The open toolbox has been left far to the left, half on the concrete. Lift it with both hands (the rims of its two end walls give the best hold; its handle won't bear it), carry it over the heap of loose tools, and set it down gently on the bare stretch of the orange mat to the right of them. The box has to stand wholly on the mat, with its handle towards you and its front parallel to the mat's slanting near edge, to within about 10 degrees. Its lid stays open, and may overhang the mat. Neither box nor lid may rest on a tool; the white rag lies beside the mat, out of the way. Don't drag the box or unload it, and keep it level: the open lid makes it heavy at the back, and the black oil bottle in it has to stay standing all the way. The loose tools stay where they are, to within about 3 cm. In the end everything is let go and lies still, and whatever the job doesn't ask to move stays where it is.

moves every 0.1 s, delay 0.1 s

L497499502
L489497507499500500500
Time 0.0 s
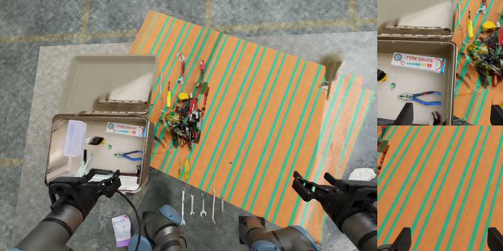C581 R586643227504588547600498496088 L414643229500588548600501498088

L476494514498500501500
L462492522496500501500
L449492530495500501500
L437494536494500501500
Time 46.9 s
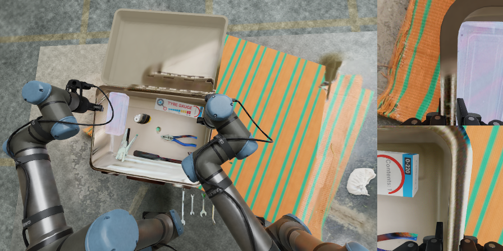C581 R512691274500600499599500485016 L372690297501600508599500485016

R517497499501501500490 L515499500500501500490
R516497499 L514499500
R517497498 L515499500
R518497499501501500490 L516499500
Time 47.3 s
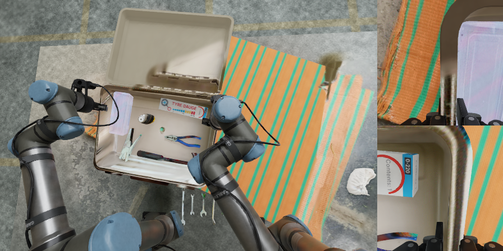C581 R517691272500600500599500484016 L378690297501600508599500484016

R518497498 L516499501
R518497499 L516499500500501500490
R517497499501501500490 L515499500
R517497499 L515499500
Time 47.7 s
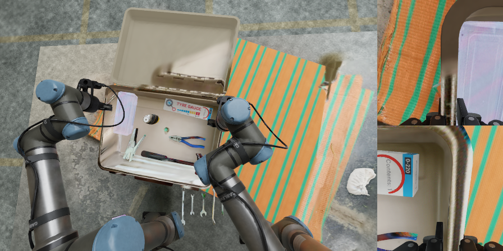C581 R523691271500600500599500484016 L384690297502600508599500484016

R518497498501502500490 L515500500
R518497498 L516500500500501500490
R518497498 L515499500
R518497498 L515499500
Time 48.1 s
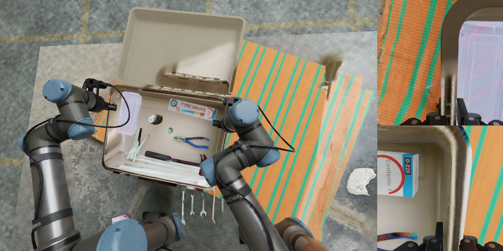C581 R529691270500600500598500482016 L390690297502600508599499483016

R517497498 L515499500
R517497498500501500490 L515499500501501501490
R517497498 L515499500
R518497498501502500490 L516499500
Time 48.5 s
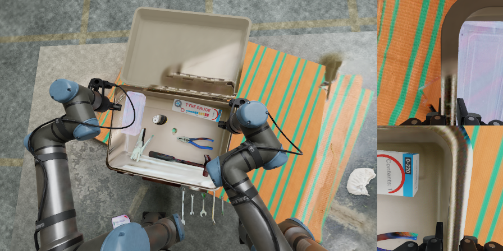C581 R534691269500600500598500482016 L396690297502600508598500482016

R517497497 L515500500
R518497498 L516500499500501500490
R517497498 L514500499
R517498498500501500490 L515499500
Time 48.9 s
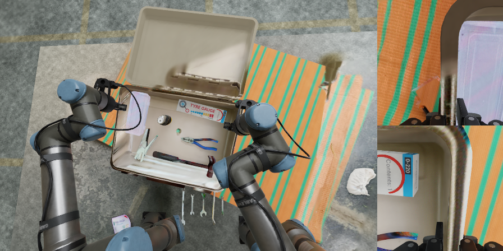C581 R540691267500600500598500481016 L401690297502600508598500481016

R517498498 L515499500
R518498497 L516499499
R518497497501501500490 L515500499500501500490
R518497497 L515500499
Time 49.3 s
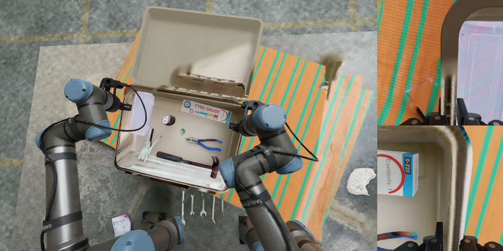C581 R545691266500600500598500480016 L407690297502600508598500480016

R516497498 L514499500
R516498497501501500490 L514499499
R517498497 L514499500500501501490
R518498497501502500490 L516500499
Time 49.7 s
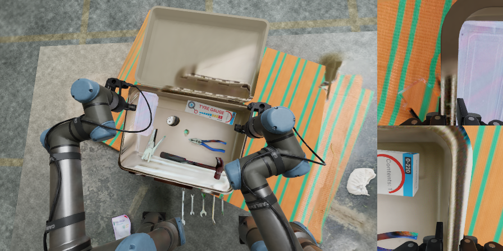C581 R551691264499600500598501479016 L413690297502600508598500479016

R518497498 L515499500
R518497497 L515499499501501500490
R517497498 L515499500
R517498497 L515500499
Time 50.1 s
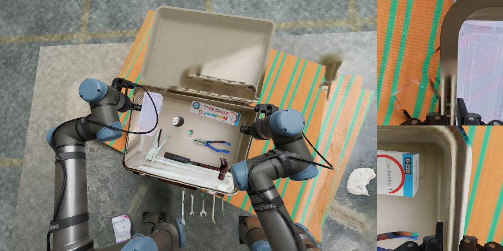C581 R556691263499600500598501478016 L419690296502600508598500478016

R517498497500501500490 L515500500
R518498496 L516500499
R518497497500502500490 L515499500500501500490
R518498496 L515499500
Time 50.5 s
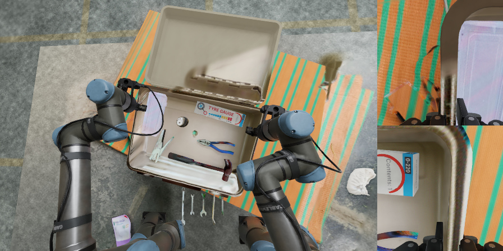C581 R562691261499600500597501477016 L425690296502600508597500477016

R517498497 L514499500
R517498496 L514499500
R517497497501501499490 L514499499500501501490
R518498496 L515499499
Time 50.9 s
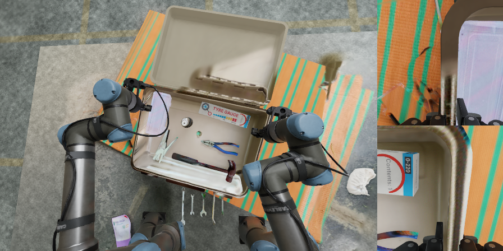C581 R567691259499600500597501476016 L430690296502600508597499477016

R518498497 L515499499
R518498497501501500490 L516500499
R518497497 L515500499500501500490
R518498496 L515500499
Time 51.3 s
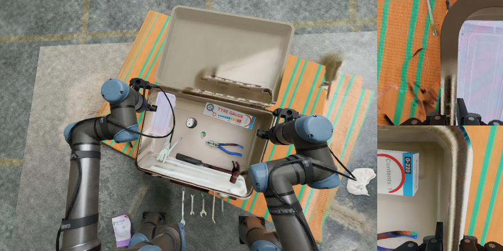C581 R573691258499600500597500475016 L436690296502600508597500476016

R517498496501501500490 L515500499
R518498496 L515500499
R518497496500502500490 L515500499500501500490
R518497497 L515500500
